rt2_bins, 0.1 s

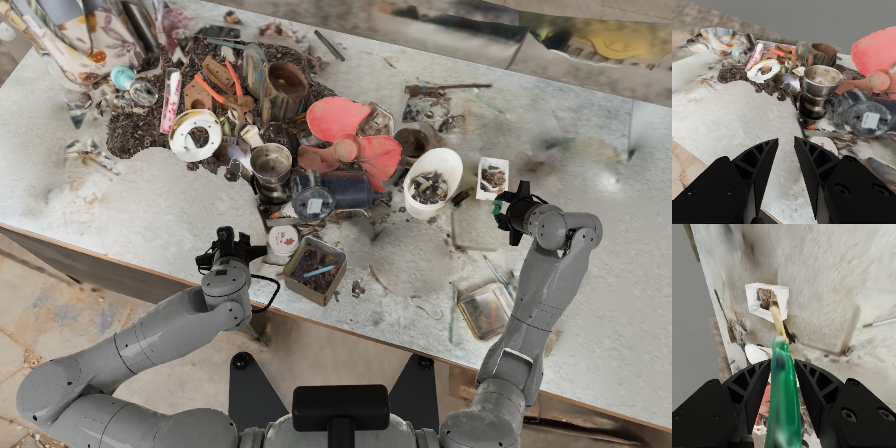R 557 -387 164, 61 22 -76, -79 10 -61, 28. L 462 235 191, 76 14 -64, 18 -98 0, 29. Camera 4 10 1219, 43 -1 -90, 0 -100 1

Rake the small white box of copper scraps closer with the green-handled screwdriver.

0 123 129 128 128 128 130 255 128 128 128 128 128 128 159
